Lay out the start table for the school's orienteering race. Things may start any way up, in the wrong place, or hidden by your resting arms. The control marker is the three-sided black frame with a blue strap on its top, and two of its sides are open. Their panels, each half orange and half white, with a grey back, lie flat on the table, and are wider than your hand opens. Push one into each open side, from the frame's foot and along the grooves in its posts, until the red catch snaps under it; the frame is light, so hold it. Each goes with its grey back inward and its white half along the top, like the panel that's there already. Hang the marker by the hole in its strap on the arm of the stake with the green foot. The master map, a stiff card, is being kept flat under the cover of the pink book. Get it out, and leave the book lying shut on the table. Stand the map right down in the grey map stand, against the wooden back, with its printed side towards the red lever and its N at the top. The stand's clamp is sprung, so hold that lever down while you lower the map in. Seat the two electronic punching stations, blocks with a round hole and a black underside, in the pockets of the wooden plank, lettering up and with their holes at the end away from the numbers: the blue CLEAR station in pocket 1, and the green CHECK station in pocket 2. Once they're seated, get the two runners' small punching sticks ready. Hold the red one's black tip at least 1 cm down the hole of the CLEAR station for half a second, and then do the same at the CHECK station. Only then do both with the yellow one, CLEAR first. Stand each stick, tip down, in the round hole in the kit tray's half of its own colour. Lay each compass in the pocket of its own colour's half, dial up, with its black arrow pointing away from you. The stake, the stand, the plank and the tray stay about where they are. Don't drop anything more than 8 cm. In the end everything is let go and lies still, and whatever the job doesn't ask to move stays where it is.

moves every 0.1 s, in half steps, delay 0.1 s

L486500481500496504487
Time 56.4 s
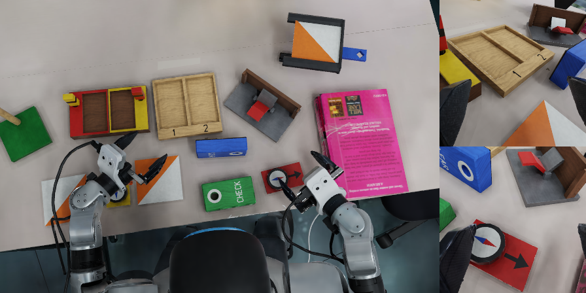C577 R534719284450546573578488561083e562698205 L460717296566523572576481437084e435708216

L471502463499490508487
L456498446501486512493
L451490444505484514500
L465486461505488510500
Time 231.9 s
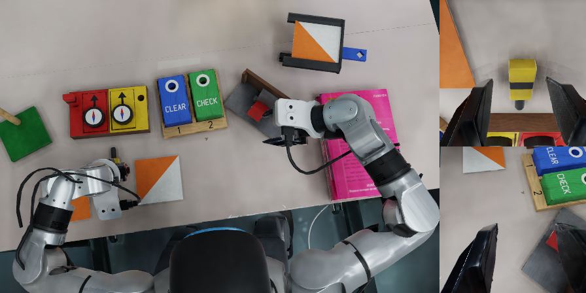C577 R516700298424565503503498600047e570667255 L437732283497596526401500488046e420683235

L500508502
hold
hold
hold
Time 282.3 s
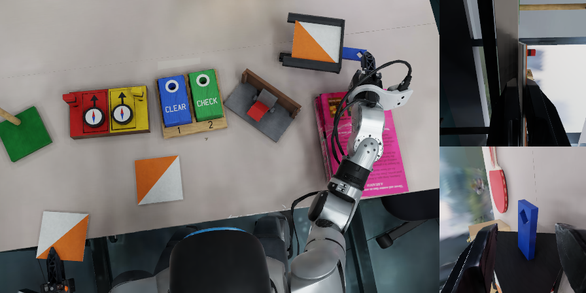C577 R573714342515542590492591459047e549700258 L405732243481500598500400500003e443702192

R496506524501496494500
R498506524501496494500
R496506520499496494500
R497502516499496494500
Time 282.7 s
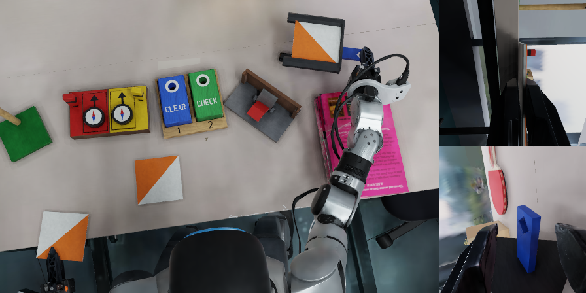C577 R573716345515542590493591459047e550697261 L405732243481500598500400500003e443702192

R497502516
R499500516
R498500518
R497500514
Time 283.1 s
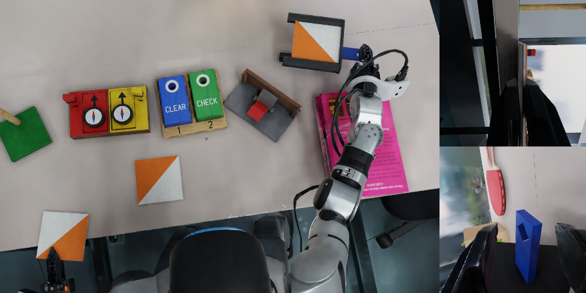C577 R573717348514542590494591458047e550694263 L405732243481500598500400500003e443702192

R497498508
R498496504
R497490506
R497490506
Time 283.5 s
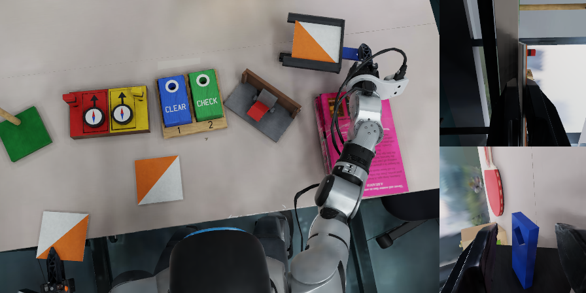C577 R573718348514543589494590458047e551693264 L405732243481500598500400500003e443702192

R497488506
R497486506
R498486504
R497486506
R498488504
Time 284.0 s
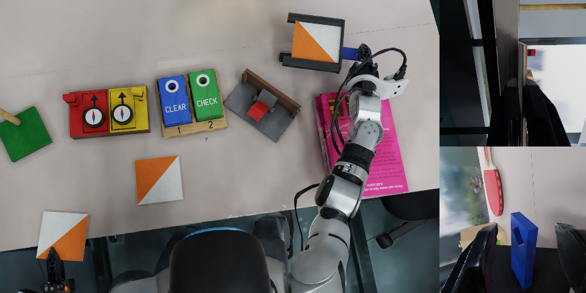C577 R573718348514542589494591458047e551693264 L405732243481500598500400500003e443702192

R498492504
R498490504
R498490504
R498490504
R498490504
R498490504
R498492504
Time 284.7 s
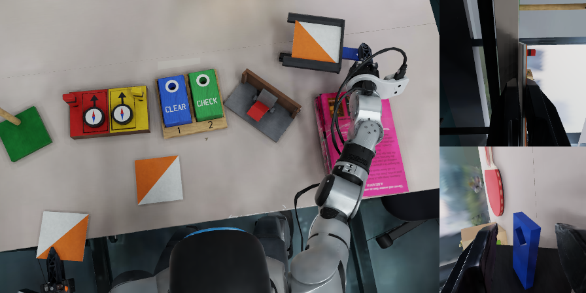C577 R573718348514542589495591458047e551693264 L405732243481500598500400500003e443702192

R498492504
R498492504
R498492504
R498492504
R498492504
R500492504
R500492502
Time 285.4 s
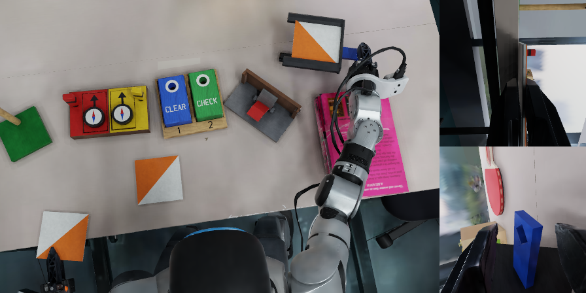C577 R573717348514542590496591458047e551693264 L405732243481500598500400500003e443702192

hold
hold
R500504498
R500506498
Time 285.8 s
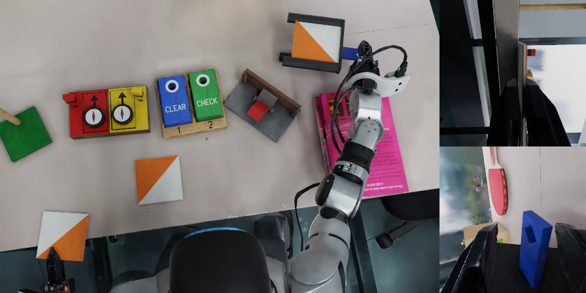C577 R573716349514541590496591459047e551692264 L405732243481500598500400500003e443702192

R504508498
R506508499
R506508499
hold
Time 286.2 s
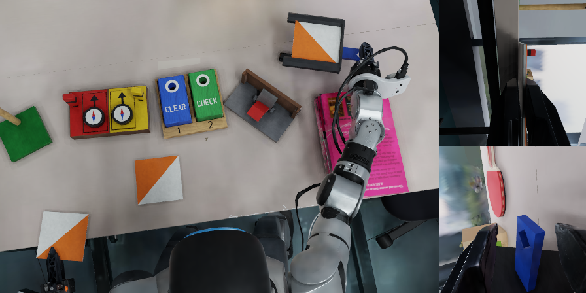C577 R574717348515542590496591458047e551692264 L405732243481500598500400500003e443702192

hold
hold
hold
hold
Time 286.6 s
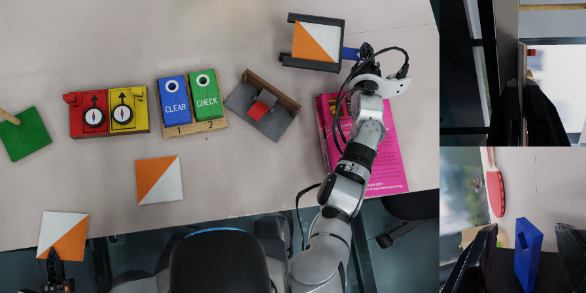C577 R574717348515542590496591458047e551692264 L405732243481500598500400500003e443702192

R498498502502500500460
R500498500502500500460
R500500500502500500466
R498502500500500500484
